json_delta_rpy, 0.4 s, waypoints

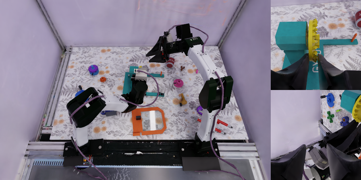R 404 -45 295, 16 89 -42, -8 -41 -91, 40. L 379 6 143, 99 -6 -15, -7 -100 -2, 14. Camera -194 15 965, 51 2 -86, 1 -100 -1

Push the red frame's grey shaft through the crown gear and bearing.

{"right": {"position": {"x": 0.1, "y": 0.0, "z": 0.3}, "rotation": {"roll": 0.0, "pitch": -0.1, "yaw": 0.0}, "grip": 0.49}, "left": {"position": {"x": 2.9, "y": 2.9, "z": 10.7}, "rotation": {"roll": -1.5, "pitch": -1.1, "yaw": 0.5}, "grip": 0.00}}
